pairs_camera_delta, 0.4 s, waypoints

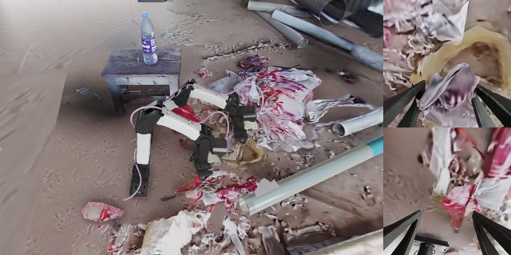R 37 210 1256, -7 73 68, 34 66 -67, 89. L 279 50 1443, 33 63 70, -3 75 -66, 74. Camera 1075, -1 -74 -67

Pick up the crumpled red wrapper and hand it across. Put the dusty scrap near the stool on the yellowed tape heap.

R: position x=-10 y=+15 z=-19 rotation rx=-0.5 ry=-2.5 rz=-7.4 grip=+1 | L: position x=+2 y=+5 z=+2 rotation rx=-0.5 ry=+0.9 rz=+0.5 grip=+16
